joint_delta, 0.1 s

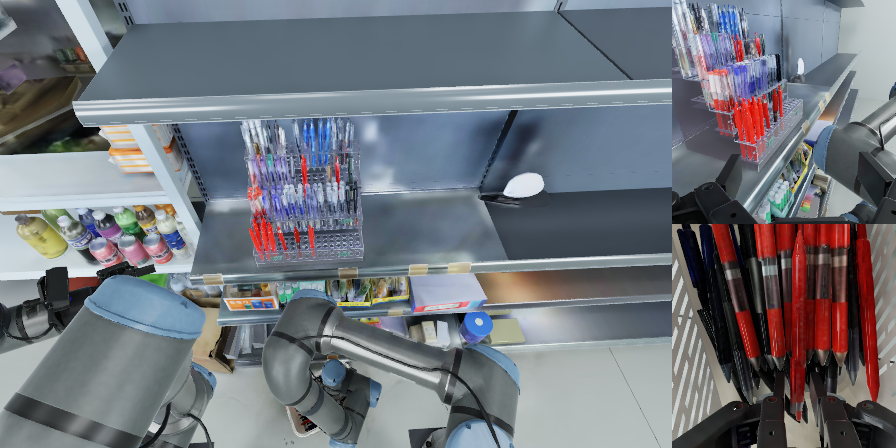R joints -27 -188 -109 26 90 -40, 276 -62 76, 0 -1 -100, 98 21 -1, 21. L joints -19 -75 -125 -146 47 169, 326 290 884, 41 -89 -18, -91 -42 0, 88. Camera -44 -58 1525, 62 -3 -78, -5 -100 -1

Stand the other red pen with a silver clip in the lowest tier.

R501496505499499500501 L500500500500500500501
